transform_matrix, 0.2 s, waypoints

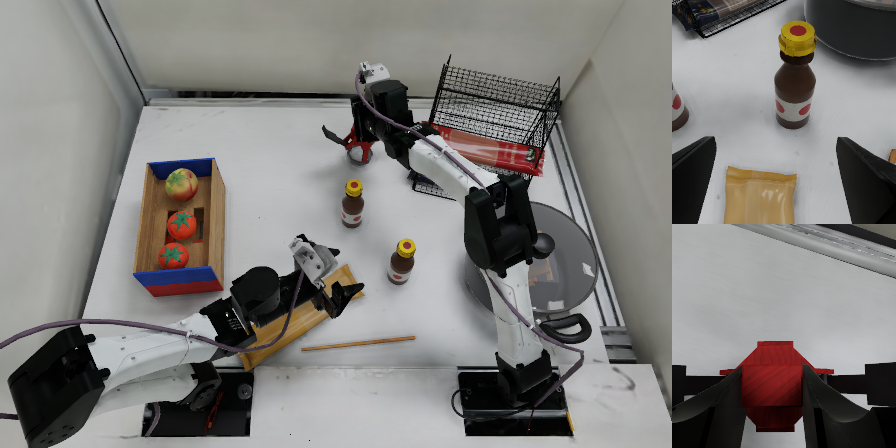R 580 -24 132, 82 32 -47, 36 -93 -1, 32. L 192 23 162, 55 -83 -9, -83 -55 1, 79. Camera -155 46 951, 49 -1 -87, 0 -100 1
right matrix: 0.446 0.359 0.820 0.580 0.159 -0.933 0.322 -0.024 0.881 -0.013 -0.474 0.132; gripper: 0.032
left matrix: 0.057 -0.834 0.549 0.192 -0.070 -0.552 -0.831 0.023 0.996 0.009 -0.089 0.162; gripper: 0.079

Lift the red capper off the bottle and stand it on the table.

right matrix: 0.463 0.356 0.812 0.576 0.167 -0.935 0.314 -0.025 0.871 -0.009 -0.492 0.116; gripper: 0.000
left matrix: 0.054 -0.836 0.547 0.191 -0.067 -0.549 -0.833 0.022 0.996 0.009 -0.086 0.163; gripper: 0.080
